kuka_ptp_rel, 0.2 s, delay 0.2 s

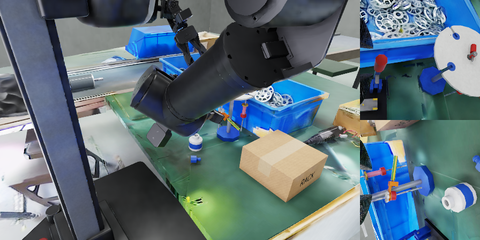R joints -3 -59 92 -108 134 43 48, 221 -164 170, 81 25 -53, -11 96 27, 33. L joints -8 44 -36 -114 -27 17 -55, 386 90 212, 23 -53 -82, -90 21 -39, 34. Camera -246 -626 523, 51 70 -50, 81 -59 0

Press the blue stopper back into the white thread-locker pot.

R: PTP_REL {A1 1.09, A2 6.60, A3 -2.80, A4 0.40, A5 -7.11, A6 -2.20, A7 9.13}
R: GRIP(38.4)
L: GRIP(34.1)
